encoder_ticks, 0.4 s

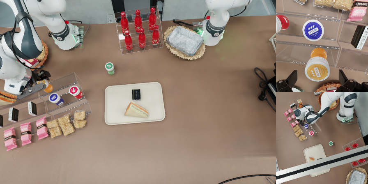R joints -1 -4 3 -130 -6 111 -22, 435 -9 239, -24 -12 -96, 46 -89 -1, 89. Camera 859 542 1054, -38 -3 -92, 4 100 -5
2034,1999,2087,567,1983,3314,1801,89

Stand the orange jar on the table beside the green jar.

2034,2006,2088,539,1982,3358,1814,89
